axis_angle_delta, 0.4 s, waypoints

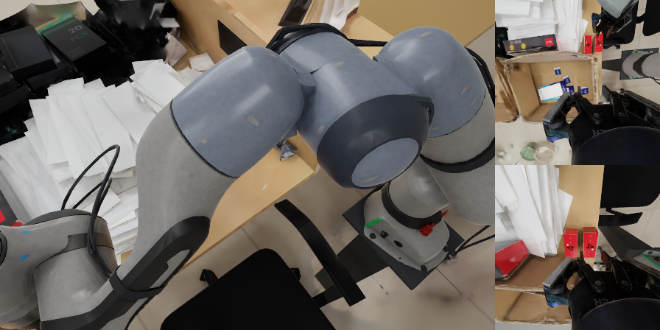R 241 290 123, 3 24 -97, -100 3 -2, 47. L 340 477 345, 0 -9 -100, -100 5 0, 55. Camera -7 18 810, 38 -29 -88, -59 -80 1

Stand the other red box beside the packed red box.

right position: -0.6 -1.4 2.5; rotation: 0.31 0.94 0.14 1.6; gripper: 4.6
left position: 0.1 -0.1 0.0; rotation: -0.16 0.87 -0.47 0.4; gripper: 5.5
